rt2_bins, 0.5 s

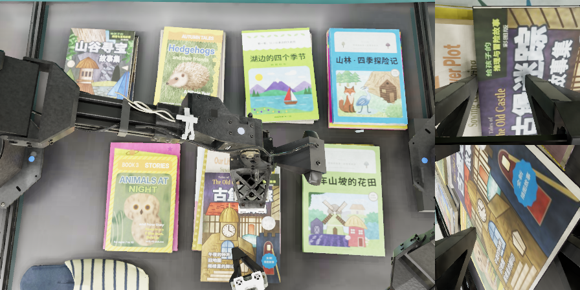R -194 -31 45, 84 26 -47, -45 -14 -88, 59. L -44 -47 57, -13 -6 -99, -99 -2 13, 39. Camera -169 0 809, 25 2 -97, 2 -100 -2

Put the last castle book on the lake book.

0 126 126 155 145 111 125 123 133 129 139 127 128 128 94
